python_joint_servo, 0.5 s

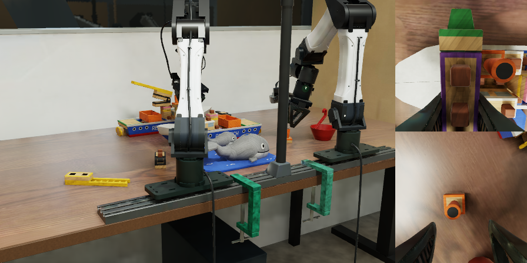R joints -16 91 52 -46 -15 -75, 273 -281 69, 15 22 -96, 87 -50 3, 55. L joints -30 120 101 -56 -7 -29, 417 43 114, 28 -1 -96, 1 -100 1, 31. Camera -784 651 379, 86 -46 -24, -47 -88 0
right.servo_j([-0.281, 1.580, 0.902, -0.804, -0.261, -1.312])
right.gripper.move(0.055)
left.servo_j([-0.528, 2.099, 1.760, -0.971, -0.124, -0.507])
left.gripper.move(0.031)

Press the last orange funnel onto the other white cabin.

right.servo_j([-0.266, 1.619, 0.847, -0.739, -0.263, -1.297])
left.servo_j([-0.527, 2.133, 1.796, -1.000, -0.122, -0.499])
left.gripper.move(0.019)
